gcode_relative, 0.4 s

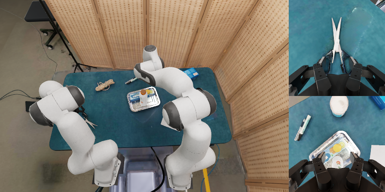R 581 -28 206, 0 0 -100, -35 -94 0, 60. L 321 506 23, -26 -43 -86, -86 51 1, 57. Camera -87 -29 1203, 46 3 -88, 4 -100 -1

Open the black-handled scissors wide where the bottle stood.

T2 G91 G1 X-1.2 Y-2.0 Z-4.3 A-0.1 B0.0 C-0.1 S79.2
